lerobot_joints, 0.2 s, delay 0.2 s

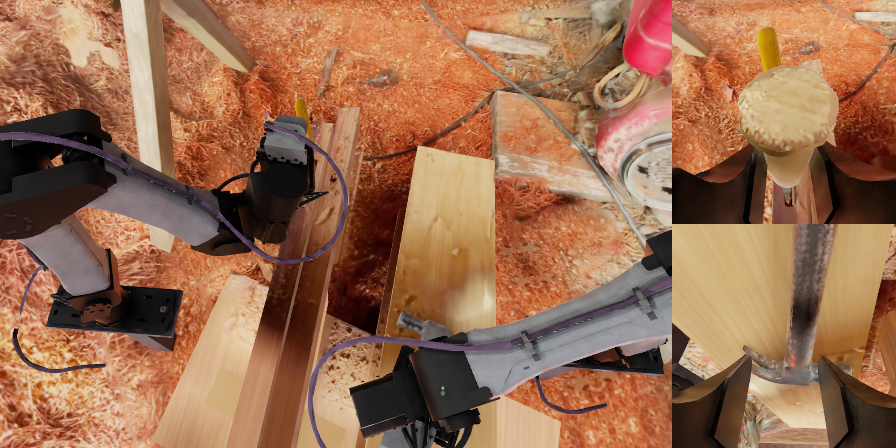R joints 111 106 71 -59 0 -49, -78 -123 51, 2 -7 -100, 35 93 -6, 55. L joints -69 98 35 45 -61 -16, 268 112 119, 98 -11 -14, -11 -99 0, 30. Camera -193 19 781, 44 2 -90, 7 -100 1
{"right_j1.pos": 111.0, "right_j2.pos": 105.7, "right_j3.pos": 71.2, "right_j4.pos": -59.4, "right_j5.pos": -0.3, "right_j6.pos": -48.6, "right_grip.pos": 64, "left_j1.pos": -68.6, "left_j2.pos": 97.8, "left_j3.pos": 34.8, "left_j4.pos": 45.3, "left_j5.pos": -61.1, "left_j6.pos": -15.8, "left_grip.pos": 34}

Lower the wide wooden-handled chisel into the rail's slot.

{"right_j1.pos": 110.0, "right_j2.pos": 108.2, "right_j3.pos": 68.1, "right_j4.pos": -51.0, "right_j5.pos": -0.3, "right_j6.pos": -49.0, "right_grip.pos": 63, "left_j1.pos": -68.9, "left_j2.pos": 102.7, "left_j3.pos": 33.3, "left_j4.pos": 52.4, "left_j5.pos": -62.1, "left_j6.pos": -15.6, "left_grip.pos": 0}
